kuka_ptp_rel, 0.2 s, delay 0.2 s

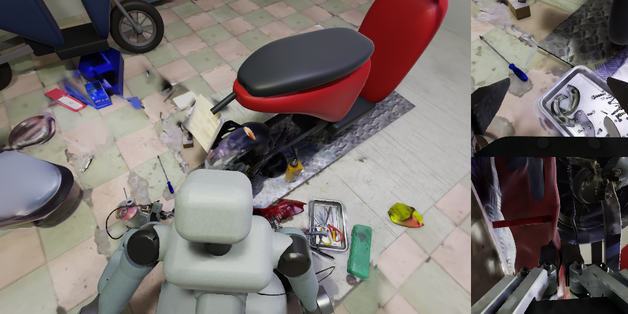R joints -84 67 19 52 -89 21 66, 306 -249 120, 89 45 0, 3 -5 100, 6. L joints 118 -61 -48 -114 -25 6 15, 309 330 241, 80 -21 -56, -25 -97 0, 101. Camera -156 -46 1485, 53 2 -85, 6 -100 1

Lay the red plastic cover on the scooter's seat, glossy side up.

R: PTP_REL {A1 -2.89, A2 -1.30, A3 1.10, A4 3.54, A5 0.92, A6 0.26, A7 -1.08}
R: GRIP(0.0)
